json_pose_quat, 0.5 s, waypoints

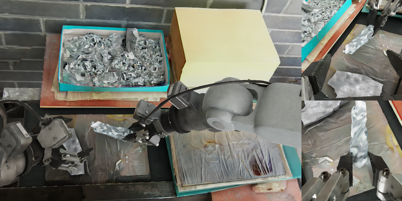R 538 99 52, 18 54 -82, 94 -34 -1, 21. L 502 213 131, 51 -60 -62, -82 -56 -13, 78. Camera 150 205 866, 50 -18 -84, -10 -98 15
{"right": {"position": [0.538, 0.099, 0.052], "rotation": [0.178, -0.782, -0.546, -0.242], "gripper": 0.021}, "left": {"position": [0.502, 0.213, 0.131], "rotation": [0.147, 0.783, -0.446, 0.409], "gripper": 0.078}}

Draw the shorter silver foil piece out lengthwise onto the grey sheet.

{"right": {"position": [0.568, 0.098, 0.051], "rotation": [0.215, -0.676, -0.673, -0.210], "gripper": 0.000}, "left": {"position": [0.543, 0.214, 0.105], "rotation": [0.187, 0.731, -0.583, 0.303], "gripper": 0.068}}
